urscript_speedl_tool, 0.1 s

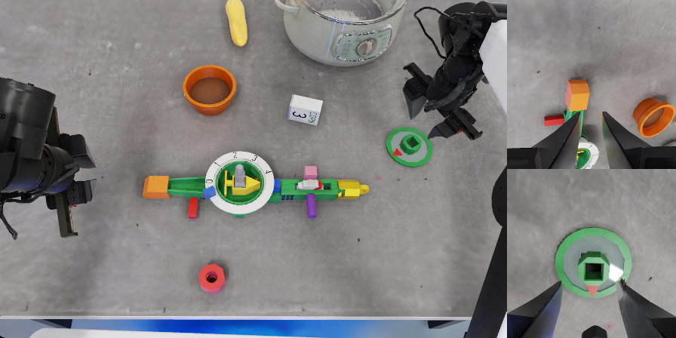R 317 637 426, 0 100 2, 49 2 -87, 44. L -225 543 275, 15 90 40, -18 -38 91, 18. Camera 706, 1 89 46, 100 -2 0

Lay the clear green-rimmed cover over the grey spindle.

speedl(in_tool([0.024, 0.028, 0.007, -0.04, -0.30, 0.07]), a=5) # right
rq_move(126) # right
speedl(in_tool([0.000, 0.000, 0.000, 0.00, 0.00, 0.00]), a=5) # left
rq_move(202) # left
